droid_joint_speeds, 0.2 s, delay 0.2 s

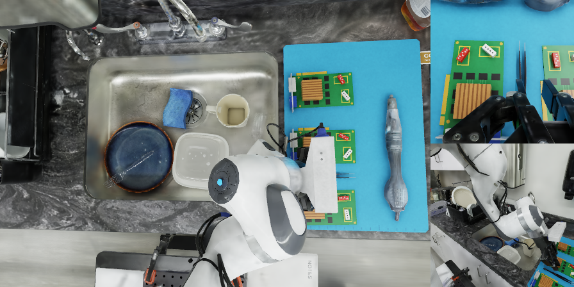R joints 1 8 -32 -139 -63 151 -67, 430 -325 69, 2 -58 -82, -100 -4 1, 27. Camera 444 -185 865, 8 13 -99, 2 -99 -13

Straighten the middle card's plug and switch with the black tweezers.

[-0.05, 0.16, 0.00, 0.07, -0.04, 0.11, 0.06, 0.76]
